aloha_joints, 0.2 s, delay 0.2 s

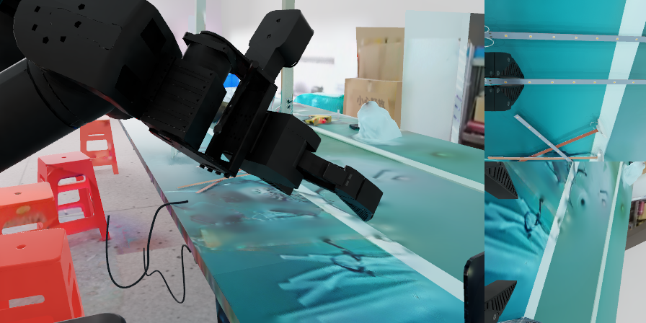R joints 28 -21 -50 -134 -9 53 62, 366 -451 154, 74 30 -60, 37 -93 -1, 108. L joints 75 98 54 -92 117 52 -4, 388 359 46, 15 -47 -87, 1 -88 47, 9. Camera 85 -878 340, 34 91 -26, 94 -35 0
[1.317, 1.702, 0.947, -1.613, 2.038, 0.904, -0.074, 0.08, 0.488, -0.365, -0.865, -2.341, -0.159, 0.924, 1.078, 1.00]

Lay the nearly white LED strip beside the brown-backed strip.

[1.338, 1.717, 0.935, -1.603, 2.032, 0.875, -0.087, 0.00, 0.488, -0.365, -0.865, -2.341, -0.159, 0.924, 1.078, 1.00]
